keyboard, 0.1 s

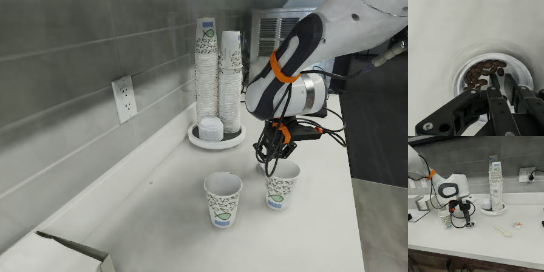R 200 458 636, 0 100 1, -99 0 -12, 11. Camera 475, -2 47 88, 100 4 0

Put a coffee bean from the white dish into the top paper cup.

-
